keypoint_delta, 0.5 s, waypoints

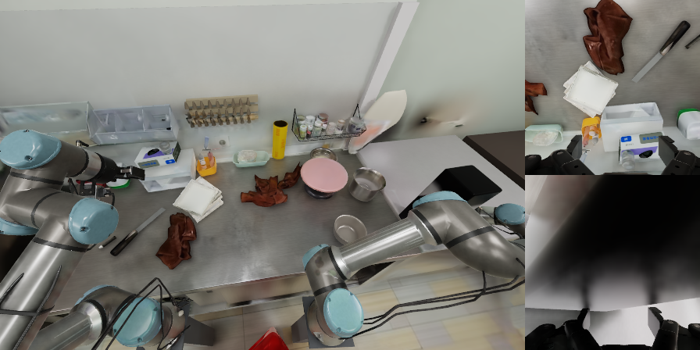R 855 873 539, -55 64 53, -10 -68 72, 71. L -443 514 440, -2 86 51, -100 1 -6, 88. Camera 925, 0 75 66, 100 0 0

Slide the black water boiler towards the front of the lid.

R491499500499496503500502497 L500500500496500500505500500
